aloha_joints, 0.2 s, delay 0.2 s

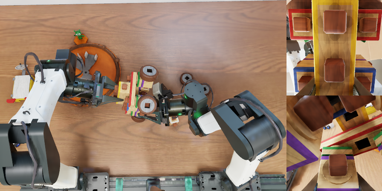R joints 28 111 27 70 -65 11, 232 39 118, -4 99 -11, 91 -1 -41, 31. L joints -1 96 64 -67 68 -75, 264 103 193, -4 -92 -39, 99 -8 8, 31. Camera 23 33 887, 32 0 -95, -1 -100 0
[-0.012, 1.675, 1.110, -1.172, 1.179, -1.309, 0.34, 0.491, 1.941, 0.464, 1.217, -1.128, 0.188, 0.34]

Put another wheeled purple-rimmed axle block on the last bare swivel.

[-0.012, 1.675, 1.110, -1.172, 1.183, -1.311, 0.00, 0.489, 1.941, 0.465, 1.217, -1.131, 0.188, 0.55]
